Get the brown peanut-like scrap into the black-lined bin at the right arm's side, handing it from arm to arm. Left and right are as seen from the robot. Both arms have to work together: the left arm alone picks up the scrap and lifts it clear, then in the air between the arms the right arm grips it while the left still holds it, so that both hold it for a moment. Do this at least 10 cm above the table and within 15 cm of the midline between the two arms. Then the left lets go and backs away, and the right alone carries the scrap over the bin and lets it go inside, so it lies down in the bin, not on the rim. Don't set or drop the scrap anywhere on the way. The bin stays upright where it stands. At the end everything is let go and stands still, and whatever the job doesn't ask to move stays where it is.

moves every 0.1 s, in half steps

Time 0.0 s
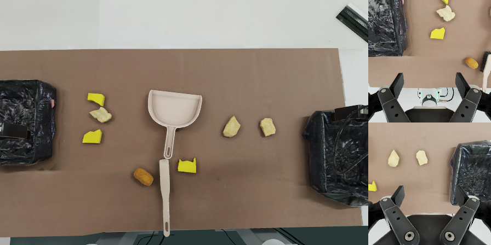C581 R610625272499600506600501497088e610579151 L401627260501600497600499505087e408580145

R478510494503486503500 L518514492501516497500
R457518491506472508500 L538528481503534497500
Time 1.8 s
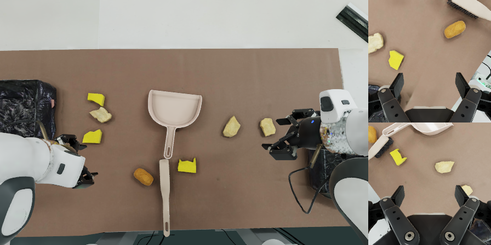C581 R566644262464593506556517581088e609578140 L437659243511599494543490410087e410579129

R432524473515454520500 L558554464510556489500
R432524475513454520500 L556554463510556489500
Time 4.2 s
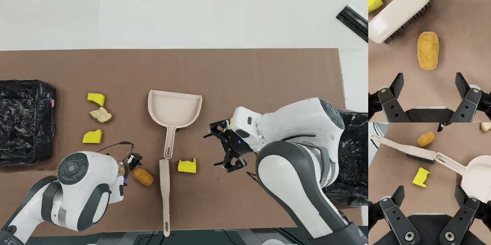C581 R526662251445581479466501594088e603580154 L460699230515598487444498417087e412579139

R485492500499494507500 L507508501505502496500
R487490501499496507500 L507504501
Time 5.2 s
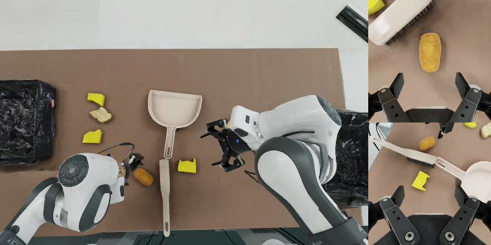C581 R524661251443579477464500593088e603581156 L461700231517598489443500418087e411579139

R504498500
hold
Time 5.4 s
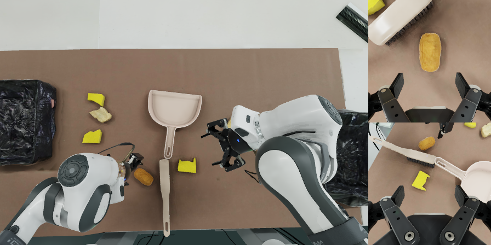C581 R524661251443579477464500593088e603581156 L461700231517598489443500418087e411579139

hold
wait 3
L503522497
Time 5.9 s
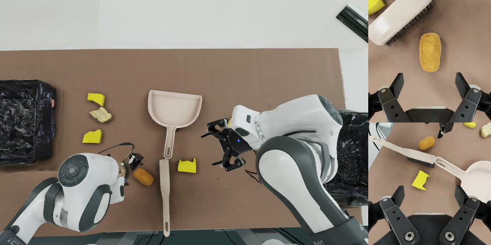C581 R524661251442579477464500593088e603581156 L461700231517598489443500418087e411579139

L508548494
L511570491
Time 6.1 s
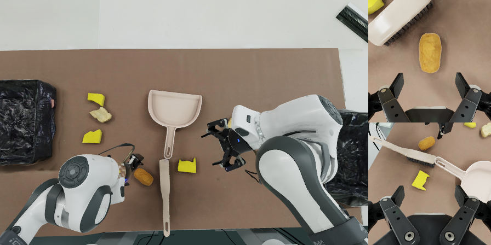C581 R524661251442579477464500593088e603581156 L461702230518598490444501417087e412580139

L516584491498502501500
L515578494
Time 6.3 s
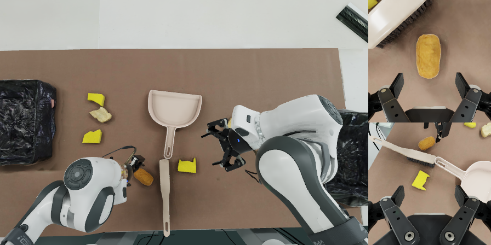C581 R524661251442579477464500593088e603581156 L461708229518598490444501417087e412580141

L514566498
L512544503
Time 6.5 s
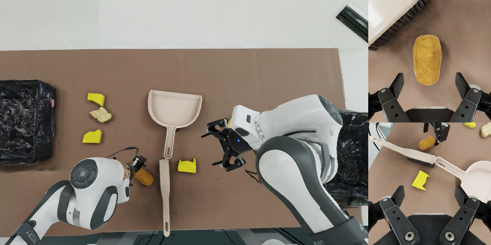C581 R524661251442579477464500593088e603581156 L462712228517598489443501418087e414580144

L511526504
L511514504
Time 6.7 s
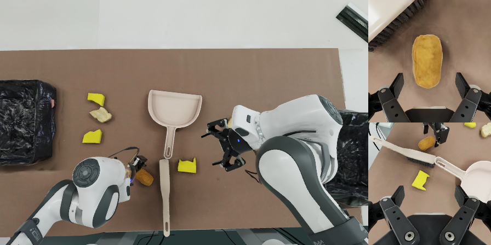C581 R524661251442579477464500593088e603581156 L462713228517598489443501418087e414580145

L511508504
L511506504
L511506504
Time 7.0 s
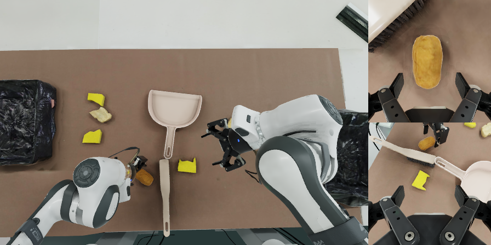C581 R524661251442579477464500593088e603581156 L462714228517598489443501418087e414580146

L509506505498502501460
L505506507498500501460
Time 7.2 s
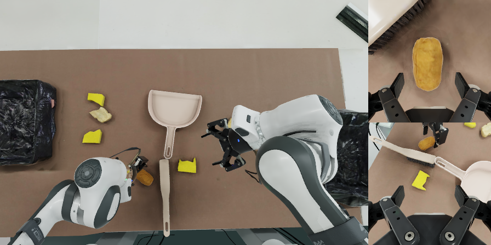C581 R524661251442579477464500593088e603581156 L463714228517598489443501418077e414581146

L503506507498500501460
L499504507498500501460
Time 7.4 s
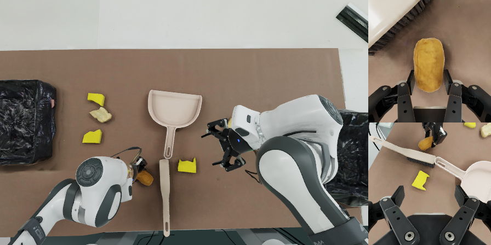C581 R524661251442579477464500593088e603581156 L464714228517598488442500418049e415581147

L498502505500500500460
L497500503500500500460
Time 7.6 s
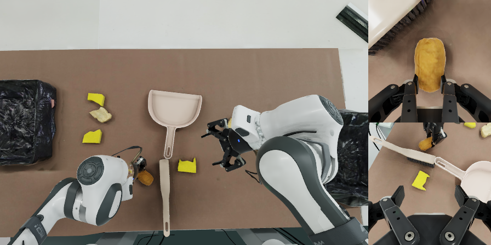C581 R524661251442579477464500593088e603581156 L464715229517598488443500418035e415581147

L496498500500500500464
L496498500500500500464
